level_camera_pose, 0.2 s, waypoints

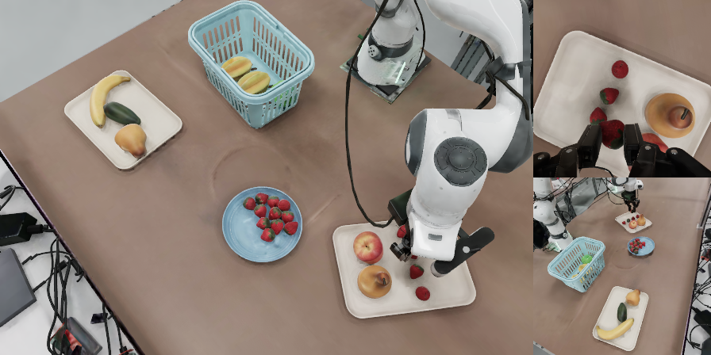R 314 839 255, 13 99 -6, -83 8 -55, 23. Camera 966, 0 89 45, 100 0 0
R579710314513599494417508445023

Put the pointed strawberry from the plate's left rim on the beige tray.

R587715308507599492417501444000
